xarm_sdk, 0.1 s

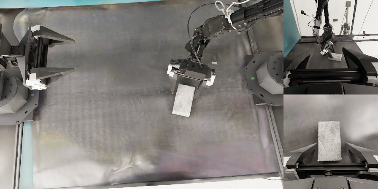R -35 -139 47, -63 23 -74, 32 95 2, 67. L -7 176 303, 0 -100 -2, -100 0 -1, 67. Camera -282 13 816, 31 -1 -95, -7 -100 -1
right.set_servo_cartesian([-35.2, -138.8, 47.2, 178.1, -41.9, 162.8])
right.set_gripper_position(850)
left.set_servo_cartesian([-7.5, 175.6, 303.4, -145.4, -88.8, -124.6])
left.set_gripper_position(850)

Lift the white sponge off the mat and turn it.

right.set_servo_cartesian([-39.8, -142.1, 32.8, 180.2, -41.9, 162.0])
left.set_servo_cartesian([-7.5, 175.6, 303.3, -144.4, -88.8, -125.5])
